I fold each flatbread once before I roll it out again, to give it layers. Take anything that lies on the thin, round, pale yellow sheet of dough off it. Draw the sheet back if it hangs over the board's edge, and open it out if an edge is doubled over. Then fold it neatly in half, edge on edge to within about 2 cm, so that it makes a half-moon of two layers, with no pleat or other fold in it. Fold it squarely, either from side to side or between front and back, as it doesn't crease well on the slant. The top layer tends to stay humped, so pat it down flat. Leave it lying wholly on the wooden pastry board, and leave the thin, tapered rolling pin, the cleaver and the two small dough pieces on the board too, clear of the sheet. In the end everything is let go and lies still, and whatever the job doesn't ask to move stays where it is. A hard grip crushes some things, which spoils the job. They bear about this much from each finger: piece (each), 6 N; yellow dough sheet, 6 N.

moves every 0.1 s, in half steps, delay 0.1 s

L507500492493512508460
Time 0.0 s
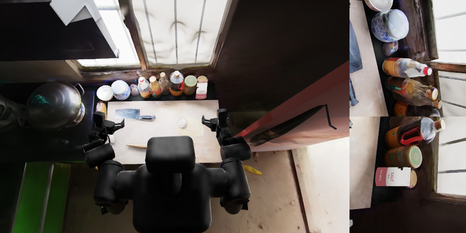C572 R548752339486558580599501516107e565745223 L410751334521558579597497476107e420745221

L512500486489526516460
L514500482487532520460
L513502480486532521476
L514502479484532519489
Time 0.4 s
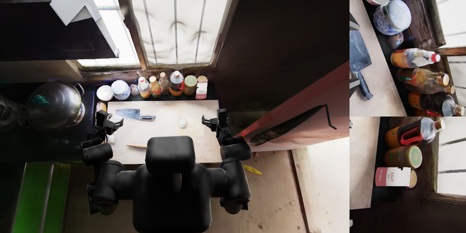C572 R548752339486558580599501516107e565745223 L412751332527564572593503463066e411742220

L514502479484532519500
L514502479486532521500
L513502480487532520500
L514502479486532518500
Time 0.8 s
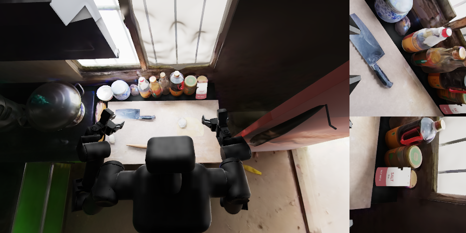C572 R548752339486558580599501516107e565745223 L415752328532575558581510442056e394734223

L513502480484530519500
L513502480486530521500
L514500482487532520500
L516500481487534520500
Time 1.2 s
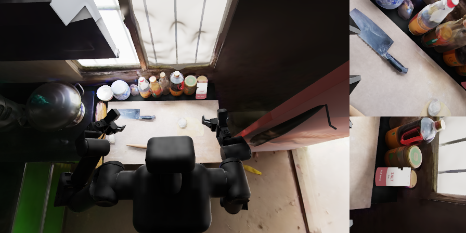C572 R548752339486558580599501516107e565745223 L418752323532586541563513423056e379723229

L512500483486532521500
L511500482484532519500
L510500483487532520500e466448548
L511500484487530520500
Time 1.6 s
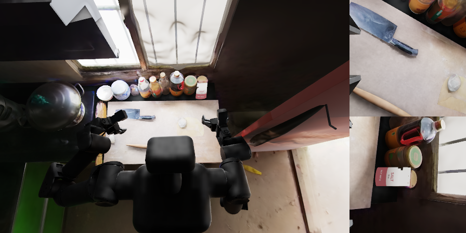C572 R548752339486558580599501516107e565745223 L421752319528593524542511410056e370711237

L512500483486530518500
L509496486489528518500
L506496491492524516500
L507496492492520513500
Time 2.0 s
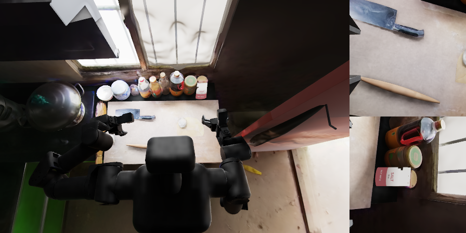C572 R548752339486558580599501516107e565745223 L423753315521597512523507403056e365702246

L502496499496512508500
L503496500498510507500
L504498495496512508500
L507498492494516509500
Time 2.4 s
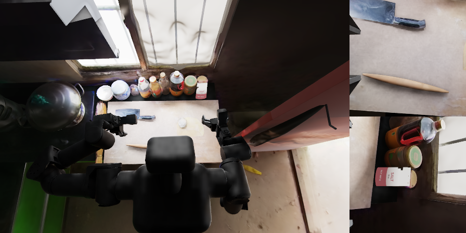C572 R548752339486558580599501516107e565745223 L424752314514599505511503401056e364698252

L505498494494516509500
L503498500496508505500
L502500503
hold
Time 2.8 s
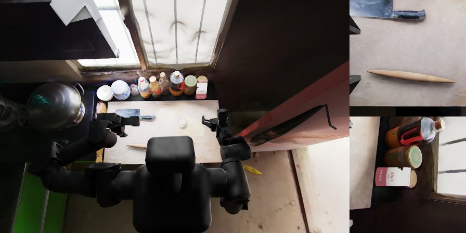C572 R548752339486558580599501516107e565745223 L425752312510600500503500400056e365698255

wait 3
Re500500500
R500502503e500500500
R498502504502496499500e501500502
R496504508502494496500e502500503
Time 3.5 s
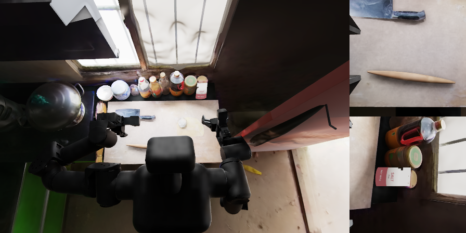C572 R548752339486558580599501517107e565745223 L425752313510600500503500400056e365698256

R493508508502494496500e505500504
R490510510502492496500e506500505
R490512510501488494500e505500506
R486512508500486493500e504502509
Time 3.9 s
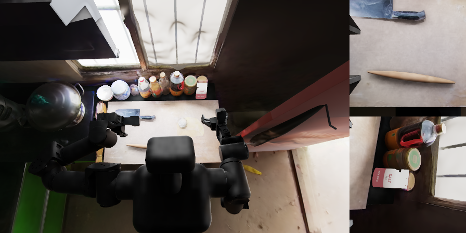C572 R547753341484557580598498522107e566745224 L425752313510600500503500400056e365698256

R484510509501486492500e506502508
R482510509502484489500e508500507
R479514506500480487500e508500507
R474514502499478486500e508500507
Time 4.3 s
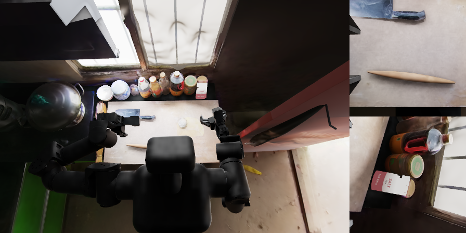C572 R545755342480558579595492530107e566745225 L425752313510600500503500400056e365698256

R474518499500476483500e508500504
R469518496500474483500e508500504
R469522488496474481500e508500504
R468524484494472479500e509500506
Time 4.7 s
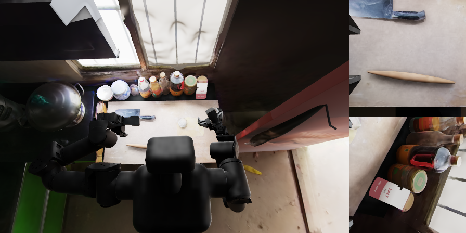C572 R539759342474562574586480548107e568745226 L425752313510600500503500400056e365698256

R467524480495472476500e509500506
R471528474492472473500e509498506
R469530468490470473500e509500506
R472530466490470473500e509498506
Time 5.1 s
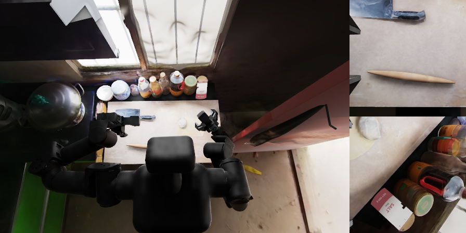C572 R534763337471570565570468565107e570745227 L425752313510600500503500400056e365698256

R477530462490472473500e508498504
R482532459487474472500e508498504
R485532456486476471500e508500507
R489528458487478470500e508500507
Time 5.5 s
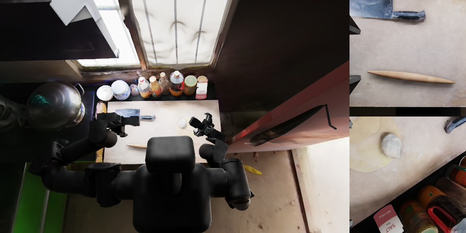C572 R530769330474580555551463578107e571744227 L425752313510600500503500400056e365698256

R492526459487478472500e508498504
R494524459488480474500e507498502
R500520460488484474500e507498502
R501518462488486477500e505500504
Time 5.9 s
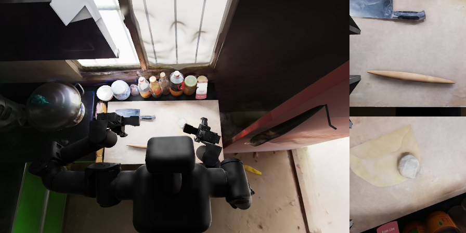C572 R529774320486589542529463588107e573744228 L425752313510600500503500400056e365698256

R502516469490488480500e505500504
R502512473492492483500e505500504
R503510478494494485500e504500502
R504506485496494488500e504500502
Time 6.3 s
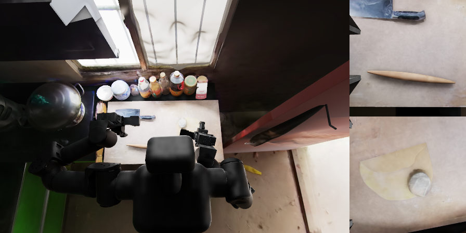C572 R530777314496593535518466592107e573744228 L425752313510600500503500400056e365698256

R501504492498496494500e503500500
Re501500502
hold
hold
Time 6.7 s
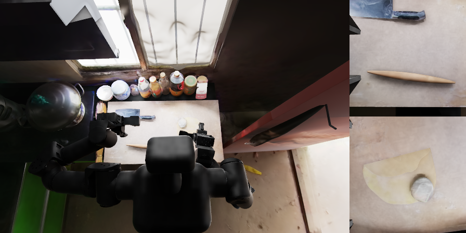C572 R530777312498594534515466593107e574744229 L425752313510600500503500400056e365698256

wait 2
R484514519495486496488
R467528540488474494488
R461530554488470491490
R458528557488470491500
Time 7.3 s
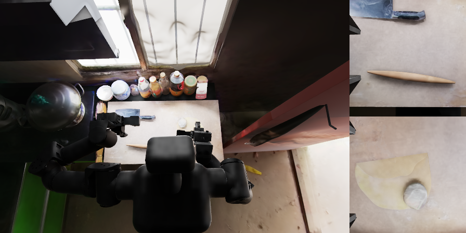C572 R527781315498596529505471596097e574745234 L425752313510600500503500400056e365698256

R468518541492478496500
R470516543492478496500
R462526546490472493500
R470518540494480495500
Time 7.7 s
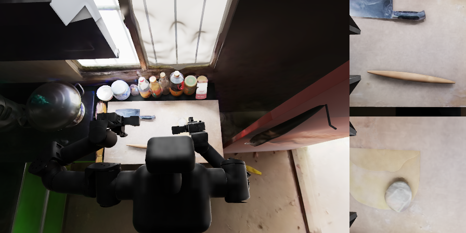C572 R519787324498598519483481597094e571747248 L425752313510600500503500400056e365698256

R472514536493482498500
R468518534492480496500
R470516537494482495500
R478510527496486498500e500488553
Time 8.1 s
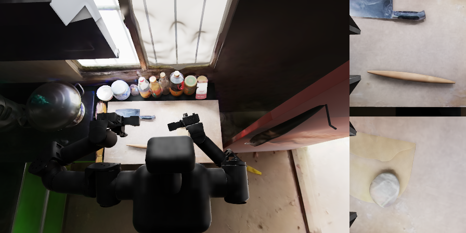C572 R513792331499599513469487594094e568746259 L425752313510600500503500400056e365698256

R482508523496488498500e509486548
R490508520498490497500
R489506518496490498500
R487506512497492500500
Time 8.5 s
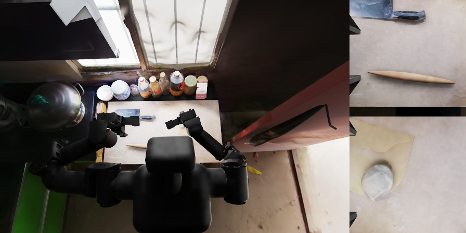C572 R510794335500600510461491592094e568745267 L425752313510600500503500400056e365698256

R487502512497494500500
R487504510497494500500e507488532
R488504511497494500500e511484534
R495504514500494497500
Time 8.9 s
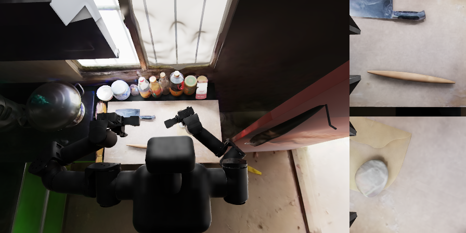C572 R508795336500600507457494590094e567743272 L425752313510600500503500400056e365698256

R496502508
hold
R496498501e504494509
R496498501e504494509
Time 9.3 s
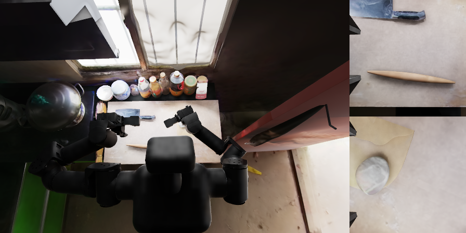C572 R507796338500600507455494589094e568742274 L425752313510600500503500400056e365698256

hold
hold
hold
R501522502496500501500
R501546504493500500500
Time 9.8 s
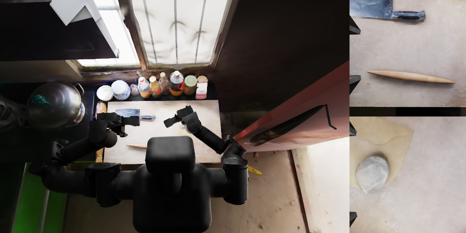C572 R507796338500600507455494589094e568742275 L425752313510600500503500400056e365698256

R502558506492500499500
R499558506490500500500
R500546503492500499500e494492522
R500532503e500490520
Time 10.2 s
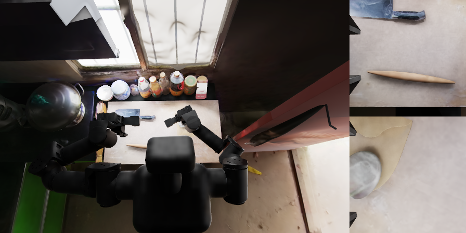C572 R507807339500600501455499589094e566742276 L425752313510600500503500400056e365698256

R504522505
R504522502
R502512499500500500495
R499504498498500501495
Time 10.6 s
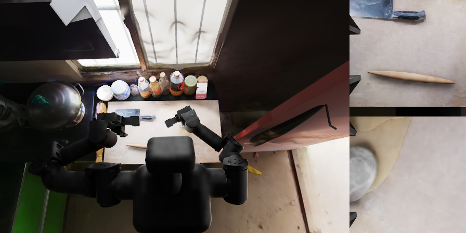C572 R508812339501600501455500589094e565741279 L425752313510600500503500400056e365698256

R498500497498500501495
R499500498500500500495
R500502500500500500495
R499502498500500500495
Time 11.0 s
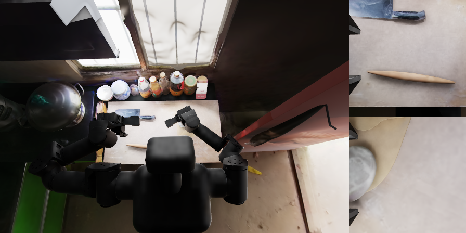C572 R508812339500600500455500589088e565741279 L425752313510600500503500400056e365698256

R499500498499500498495
R499500498499500498495
R500500503500500500495
R501500502500500500495
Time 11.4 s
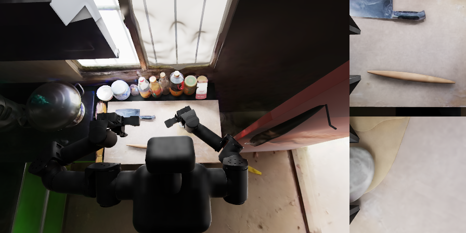C572 R507812339501600500455501589081e565741279 L425752313510600500503500400056e365698256

R501500502500500500495
R501500502500500500495
R500500500500500500495
R500500500500500500495
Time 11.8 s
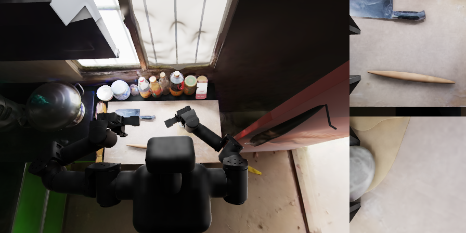C572 R508812339501600500455500589074e565741279 L425752313510600500503500400056e365698256

R500500500500500500495
R500500500500500500495
R500500500500500500495
R500500500500500500495
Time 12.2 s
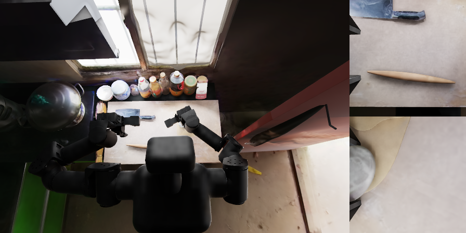C572 R508812339501600500455500589070e565741279 L425752313510600500503500400056e365698256

R500500500500500500495
R500500500500500500508
R500492500
R500484500
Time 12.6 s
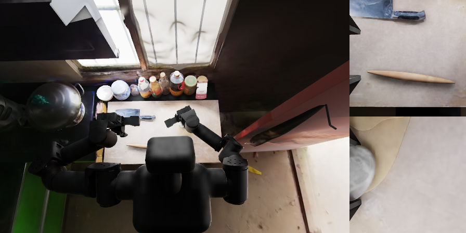C572 R508812339501600500455500589068e565741279 L425752313510600500503500400056e365698256

R500464500
R501450502e522486516
R499464506e518486517
R502486506
